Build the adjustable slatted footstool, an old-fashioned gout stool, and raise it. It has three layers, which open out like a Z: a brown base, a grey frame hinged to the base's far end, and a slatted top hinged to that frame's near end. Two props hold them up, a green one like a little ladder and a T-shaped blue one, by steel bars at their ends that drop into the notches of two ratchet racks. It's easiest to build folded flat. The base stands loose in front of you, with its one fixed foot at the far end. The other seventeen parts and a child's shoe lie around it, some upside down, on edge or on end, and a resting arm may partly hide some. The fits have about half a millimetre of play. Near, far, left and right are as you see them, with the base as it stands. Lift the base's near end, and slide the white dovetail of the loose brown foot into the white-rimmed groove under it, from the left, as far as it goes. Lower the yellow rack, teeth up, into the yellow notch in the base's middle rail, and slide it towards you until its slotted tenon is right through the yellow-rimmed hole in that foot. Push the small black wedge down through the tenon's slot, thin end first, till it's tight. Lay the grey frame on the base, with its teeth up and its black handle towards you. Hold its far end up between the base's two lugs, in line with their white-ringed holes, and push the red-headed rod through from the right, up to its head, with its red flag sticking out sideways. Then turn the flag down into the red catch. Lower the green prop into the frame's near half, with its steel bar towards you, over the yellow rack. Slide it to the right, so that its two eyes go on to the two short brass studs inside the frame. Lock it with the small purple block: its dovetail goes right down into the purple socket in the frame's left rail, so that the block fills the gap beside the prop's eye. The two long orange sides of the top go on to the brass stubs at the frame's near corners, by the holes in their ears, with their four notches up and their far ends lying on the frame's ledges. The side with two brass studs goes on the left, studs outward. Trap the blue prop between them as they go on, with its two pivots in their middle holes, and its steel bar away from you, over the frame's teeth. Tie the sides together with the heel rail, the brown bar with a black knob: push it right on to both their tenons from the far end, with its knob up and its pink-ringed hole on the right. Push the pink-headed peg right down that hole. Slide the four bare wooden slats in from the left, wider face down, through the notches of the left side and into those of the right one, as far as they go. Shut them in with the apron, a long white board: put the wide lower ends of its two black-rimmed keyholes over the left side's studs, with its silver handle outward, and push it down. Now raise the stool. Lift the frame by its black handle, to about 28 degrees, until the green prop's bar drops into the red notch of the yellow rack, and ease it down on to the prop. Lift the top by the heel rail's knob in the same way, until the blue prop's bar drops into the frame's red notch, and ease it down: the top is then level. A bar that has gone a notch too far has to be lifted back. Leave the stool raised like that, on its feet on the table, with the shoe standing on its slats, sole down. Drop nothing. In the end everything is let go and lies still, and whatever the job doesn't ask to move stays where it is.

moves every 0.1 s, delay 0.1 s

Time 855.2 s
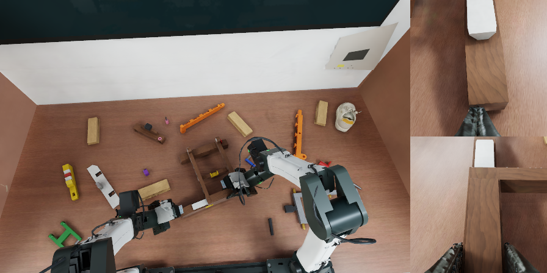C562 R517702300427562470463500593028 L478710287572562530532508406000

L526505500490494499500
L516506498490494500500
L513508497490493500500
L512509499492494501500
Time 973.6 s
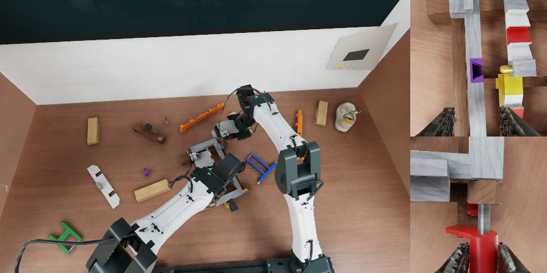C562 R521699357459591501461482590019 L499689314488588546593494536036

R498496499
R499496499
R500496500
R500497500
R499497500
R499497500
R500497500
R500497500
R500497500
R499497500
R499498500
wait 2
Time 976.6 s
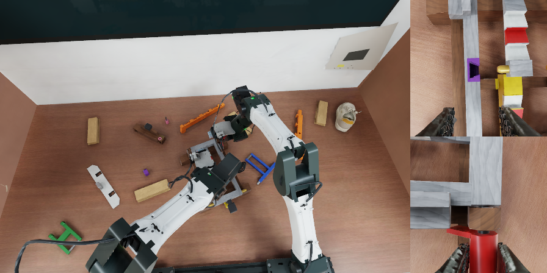C562 R518698355458591499462483591019 L499689314488588546593494536036

R488497497
R489497497
R490497498
R492497498
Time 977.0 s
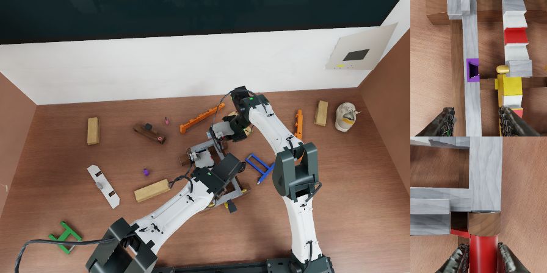C562 R517698355458591499462483591019 L499689314488588546593494536036

R492497498
R492497499
R494499499508499504500 L476497492499505501510
R495501501516499506500 L453493484498510502510
R496501499519499507500 L435490476497515502505
R497501498519500508500 L432486477498517501500
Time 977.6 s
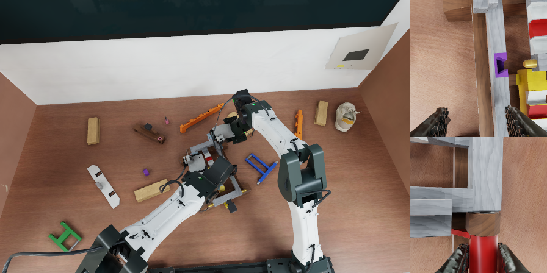C562 R516698355453587513463467587019 L487688309488589544595497532045

R497501498519500508500 L434492475497520502500
R498501498519500508500 L436499473495522504500
R498501499518500508500 L437502472495524504500
R498500498518499509500 L439503471494526504500
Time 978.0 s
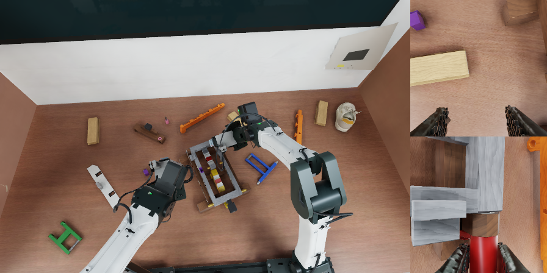C562 R516698355445576534467443575019 L463685302491590543598499521045

R499500498518499509500 L440505470494527504500
R499500498518499509500 L443506471495529504500
R499500498518499509500 L445508471495530503500
R500500498519499510500 L447508472496531502500
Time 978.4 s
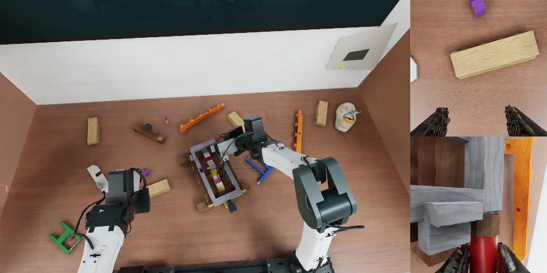C562 R515698356439560551474423559019 L437686292492593537600505509045

R500500498519498509500 L449508474497532502500
R500501499518498509500 L449507477498533502500
R500501502512498507500 L446504481500533503500
R500503504506499504500 L442500485503532504500
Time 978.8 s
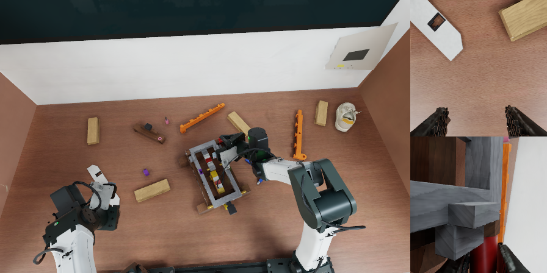C562 R515698354433543561481411542019 L417690280499596528599504490045

R501502506503499502500 L440501484503531504500
R501502506502499502500 L439503483503530504500
R501502506 L438504483503529505500
R501501506 L437506482502527505500
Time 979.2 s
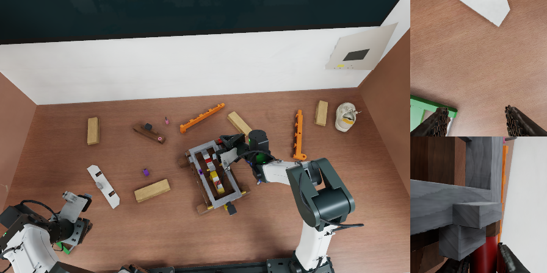C562 R515698354433542561482411541019 L395693272504597525595504469045

R502501506 L437509482502526505500
R502501506 L436512480501524505500
R502501506 L457524487501519504500
R502501506 L477535495502514503500
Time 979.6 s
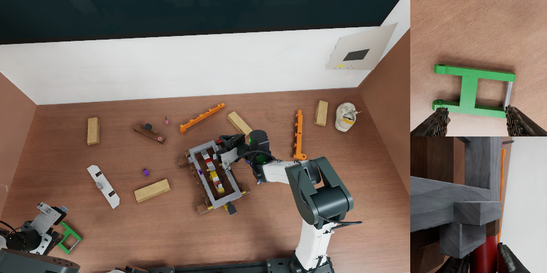C562 R514698354431540560483410541019 L374698265506597523587506451045

R502501506 L494526500502509502500
R502501506 L504515500502505499500
R503501505501502498500 L507506499502503498500
R503501505501503498500 L505504499
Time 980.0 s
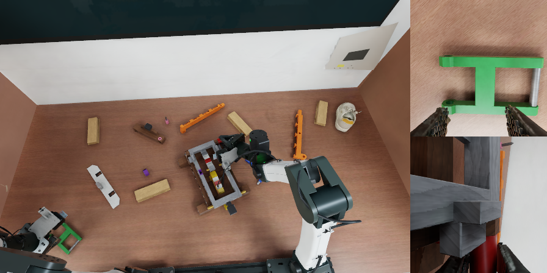C562 R514698354430539559484410540019 L371704265505597523583508445045

R504500505501503498500 L505504500
R504500505501503498500 L505504500
R504501505501503498500 L505504500
R503500505501503498500 L503502500
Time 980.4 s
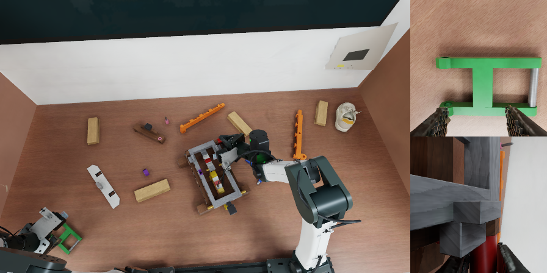C562 R514698354430539559484410540019 L372705265506597523582508444045

R504500505501503498500
R504500505501503498500
R504500505501503498500
R504500505501503498500
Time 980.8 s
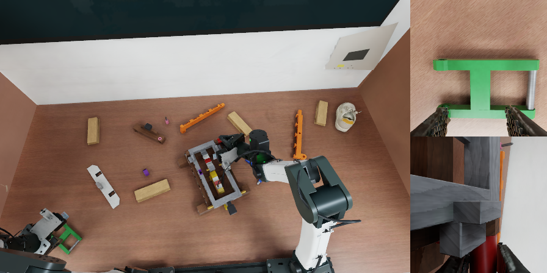C562 R514698354430539559484410540019 L373705265507597524582508444045

R504500505501503498500
R504500505501503498500
R502502502500502499532 L501508500499500499500
R501503499499500500532 L501515501
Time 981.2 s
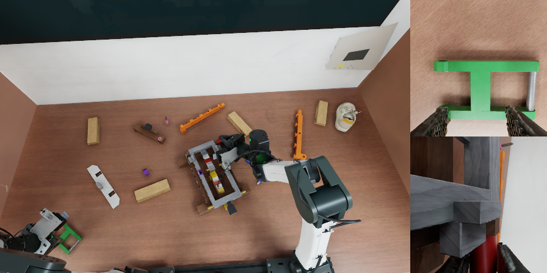C562 R514696355429538560483409538032 L372705265507597525582509444045

R503507497496501499517 L502521502498500497500
R505515493493502498500 L503522502498500496500
R515509488489504495500 L502521503498501496500
R524504482485505492500 L502521503499501497500
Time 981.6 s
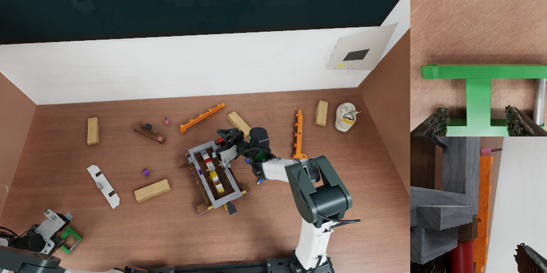C562 R513696355428538557482409538050 L373713265510597524583505444045

R533490477481507493500 L501513502
R538483475480508496500 L502505502
R543472474474511503500 L501500502
R543466471468512510500 L500499502
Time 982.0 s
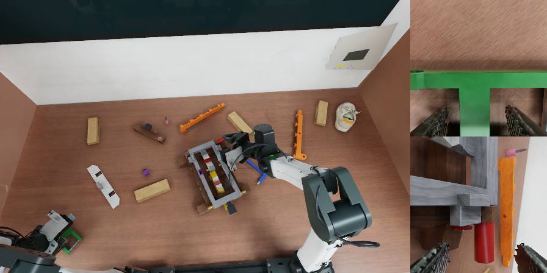C562 R521692346432556547478423560050 L373716265512596523583503444045

R542462468463514515500 L500499502
R539461466461515518500 L501499502
R537462463460515518500 L500499502
R536463462459514519500
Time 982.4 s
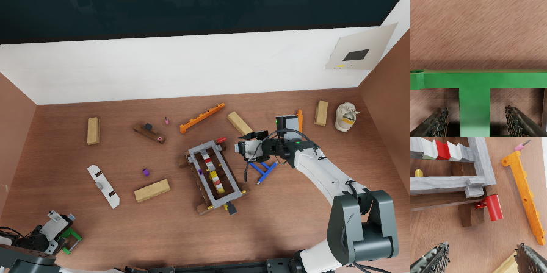C562 R534678336428563529496454589050 L373716265512596523583503444045

R535463462459514519500
R534462463460514518500
R522477476474510512500
R511495489487506506500
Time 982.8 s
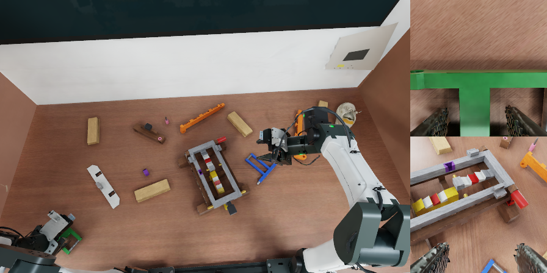C562 R544663326420557516514492599050 L373716265512596523583503444045

R504510491490503502500
R504514489489502501500
R505514490490502500500
R505514490490503499500
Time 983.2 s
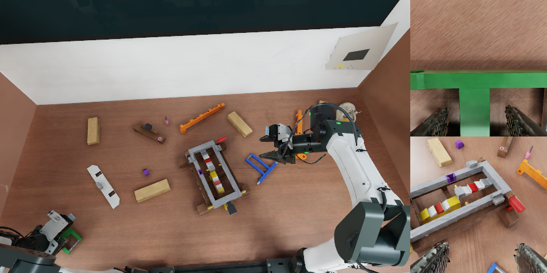C562 R544662326418555515514494599050 L373716265512596523583503444045

R505512492493502499500
R503511492494502499500
R503510493495501498500
R502508495496501498500
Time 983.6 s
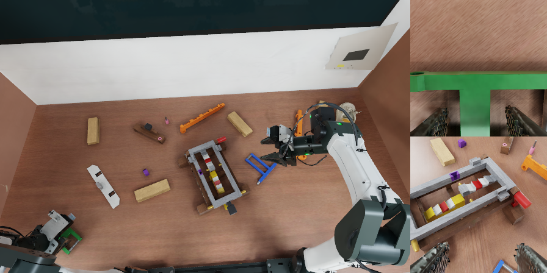C562 R545664325418556514515498599050 L373716266512596523582503443045

R501504498
R501503499
hold
hold
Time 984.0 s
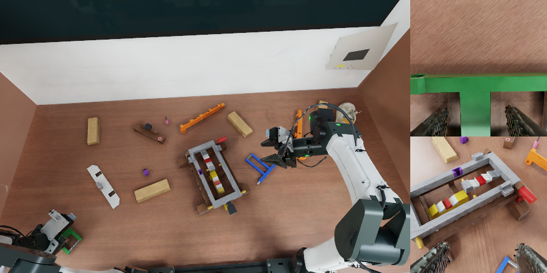C562 R545665324419557513516500599050 L373716266512596523582503443045

hold
hold
hold
L499499499499499500460
L499499499499499500460
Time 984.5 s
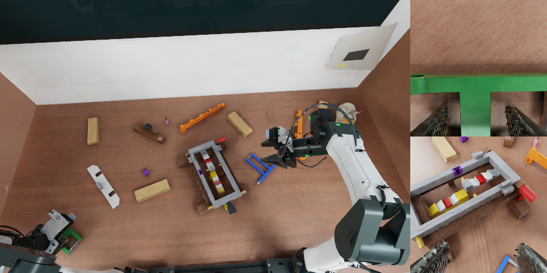C562 R545665324419558513516500599050 L373716266512596523582503443023

L499499499500499500478
L499500499500499500481
L499500499499500500481
L499499500499500500481
L499499499
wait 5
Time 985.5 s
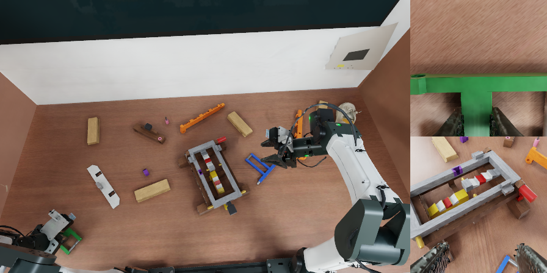C562 R545665324419558513516500599050 L373716266512597523582503443020

hold
hold
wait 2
L522490508501502500490
L545480516502505501490
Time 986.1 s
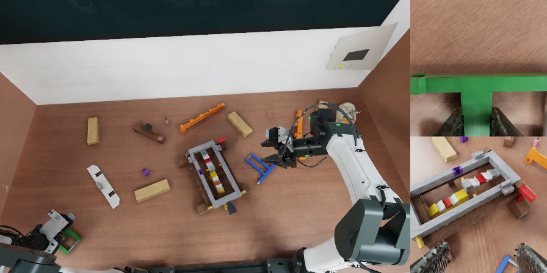C562 R545665324419558513516500599050 L373716266512597522582503443020

L564473522502507502490
L567470525503507503490
L568474523503506502490
L570479522503505500490
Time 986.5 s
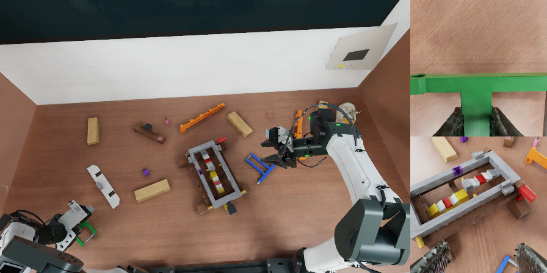C562 R545665324419558513516500599050 L394706274511597522575507434020

L571481521503504499490
L572482521503504498490
L573483520503503498490
L573485520503503498490
